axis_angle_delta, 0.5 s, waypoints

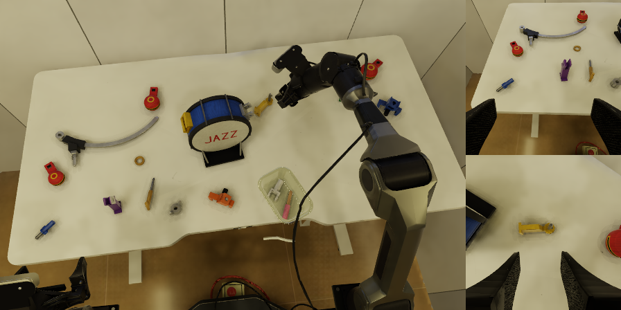R 512 -188 132, 38 32 -87, 68 -73 3, 43. L 98 316 202, 81 8 -59, 8 -100 -2, 100. Camera -7 -15 868, 43 -3 -90, -7 -100 -1

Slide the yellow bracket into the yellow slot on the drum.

right position: 3.2 0.5 -5.7; rotation: 0.23 0.34 0.91 2.4; gripper: 4.3
